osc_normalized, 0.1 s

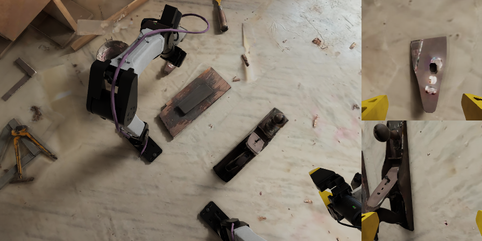R 300 -296 169, 25 50 -83, -5 -85 -53, 94. L 315 372 91, 28 16 -95, 25 -96 -9, 70. Camera 36 35 820, 16 16 -97, 71 -71 0

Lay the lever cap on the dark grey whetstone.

[0.000, 0.000, 0.000, 0.000, 0.000, 0.000, -1.00, 0.000, 0.000, -0.004, -0.003, -0.001, 0.004, -0.46]
